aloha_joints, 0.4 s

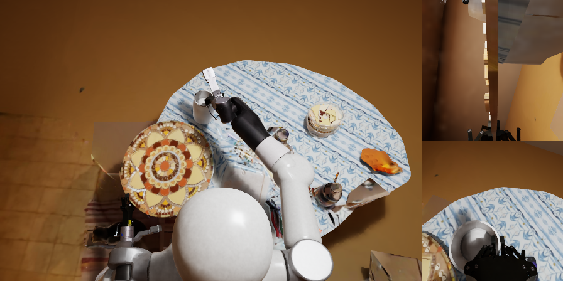R joints 76 4 -81 -40 85 39 -24, 707 -6 183, 68 17 -71, 33 -94 10, 8. L joints 10 27 31 -41 43 -14 70, 319 387 -35, 100 3 8, 9 -23 -97, 6. Camera 12 22 1320, 39 -2 -92, -3 -100 1
[0.180, 0.478, 0.536, -0.723, 0.744, -0.252, 1.230, 0.08, 1.333, 0.069, -1.414, -0.704, 1.488, 0.676, -0.412, 0.12]

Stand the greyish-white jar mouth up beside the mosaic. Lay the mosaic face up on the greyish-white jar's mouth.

[0.104, 0.461, 0.526, -0.585, 0.825, -0.353, 1.269, 0.00, 1.336, 0.069, -1.411, -0.707, 1.488, 0.672, -0.414, 0.00]
